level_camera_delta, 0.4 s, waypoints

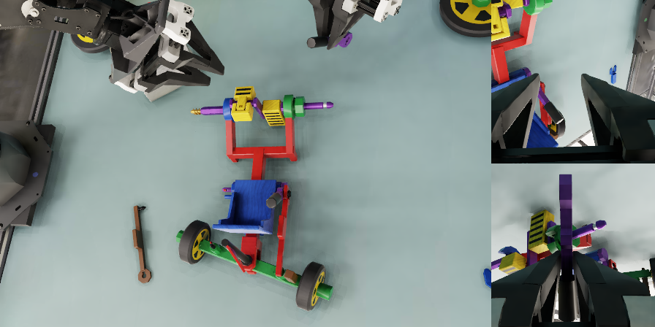R -42 583 418, -35 85 -39, 74 0 -67, 7. L -194 505 337, 63 78 -8, 78 -63 -4, 30. Camera 707, -25 89 37, 96 27 0

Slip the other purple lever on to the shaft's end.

R467457474474507512493 L508464507520520490501
